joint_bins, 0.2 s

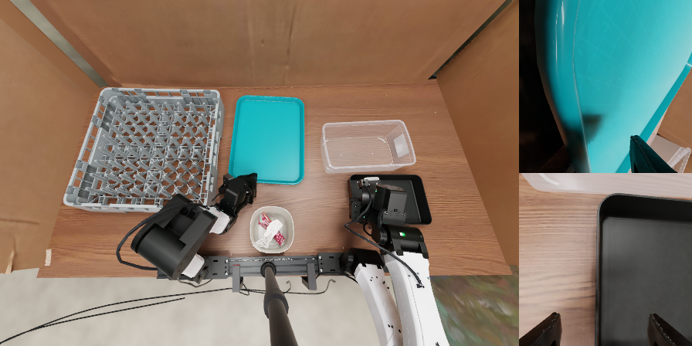R joints -6 41 28 -48 4 -10, 195 -295 105, 50 -16 -85, -2 -98 17, 53. L joints -33 102 19 49 -3 -105, 312 60 23, 71 -41 -57, 61 -6 79, 31. Camera 70 36 790, 33 0 -95, -2 -100 -1

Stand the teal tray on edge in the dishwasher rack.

128 128 128 128 128 128 142 126 129 124 133 127 128 12
